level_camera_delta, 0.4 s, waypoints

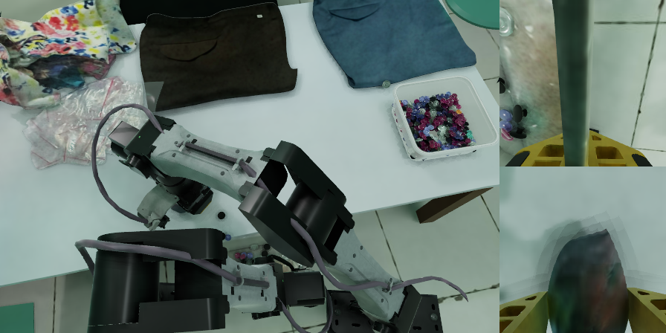R -164 680 236, 1 100 1, -78 0 63, 49. L -10 795 57, -4 99 11, 18 12 -98, 3. Camera 709, -5 91 40, 100 5 0

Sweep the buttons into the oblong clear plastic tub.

R500510493500495500458 L500500500500500500497
